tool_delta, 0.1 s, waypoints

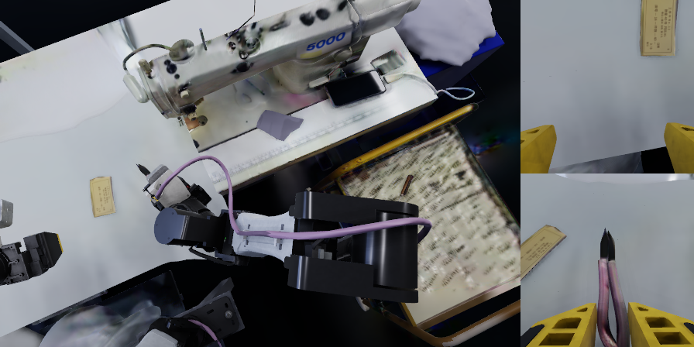R -203 637 111, -67 49 56, 67 8 73, 21. L -413 559 -12, -6 95 30, 97 -2 24, 73. Camera 704, 0 98 22, 100 0 0

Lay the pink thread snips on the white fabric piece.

R469506535493499501495 L500500500501500500501
